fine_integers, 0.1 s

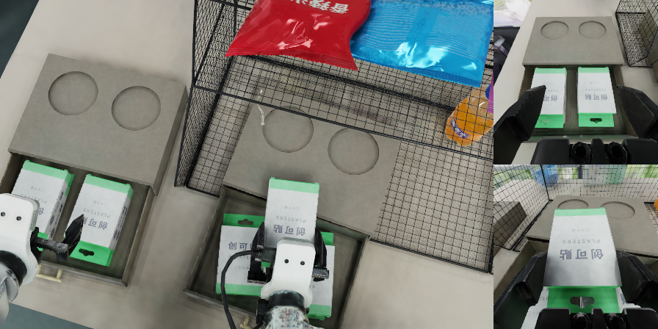R 295 14 90, 91 15 -37, 14 -99 -5, 72. L 229 336 132, 81 1 -58, 1 -100 0, 81. Camera 73 16 934, 34 9 -94, 26 -97 0
29475,1364,9003,-25030,-1351,-16802,7160,22886,33559,13217,-27885,-67,-14321,8123

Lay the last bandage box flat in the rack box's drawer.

27286,4972,8415,-25145,-1621,-16730,6576,22888,33555,13189,-27894,-73,-14319,8199
